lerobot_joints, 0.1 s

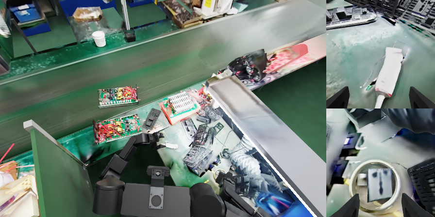R joints 52 63 -8 -143 -72 -67 22, 188 -416 90, 52 -26 -81, -45 -89 -1, 47. L joints 24 -15 -29 89 36 -49 -50, 408 -23 70, 19 -81 -55, -98 -20 -4, 67. Camera -86 -9 1227, 56 0 -83, 5 -100 3
{"right_j1.pos": 51.9, "right_j2.pos": 63.4, "right_j3.pos": -8.4, "right_j4.pos": -142.7, "right_j5.pos": -72.4, "right_j6.pos": -66.6, "right_j7.pos": 22.1, "right_grip.pos": 47, "left_j1.pos": 23.7, "left_j2.pos": -14.8, "left_j3.pos": -28.7, "left_j4.pos": 88.9, "left_j5.pos": 35.7, "left_j6.pos": -49.0, "left_j7.pos": -50.4, "left_grip.pos": 67}

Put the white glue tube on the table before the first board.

{"right_j1.pos": 52.2, "right_j2.pos": 62.7, "right_j3.pos": -9.3, "right_j4.pos": -142.5, "right_j5.pos": -71.4, "right_j6.pos": -65.5, "right_j7.pos": 23.8, "right_grip.pos": 47, "left_j1.pos": 26.7, "left_j2.pos": -14.5, "left_j3.pos": -31.4, "left_j4.pos": 84.2, "left_j5.pos": 37.9, "left_j6.pos": -52.8, "left_j7.pos": -50.9, "left_grip.pos": 67}
